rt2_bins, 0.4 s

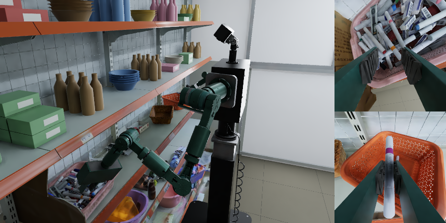R 460 -738 138, 80 -5 -60, -6 -100 1, 15. L 403 725 128, 60 5 -80, -35 -88 -33, 36. Camera -225 1396 779, 35 -87 -34, -93 -37 0

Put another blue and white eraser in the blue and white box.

0 128 120 128 129 129 123 255 128 138 128 125 129 115 138
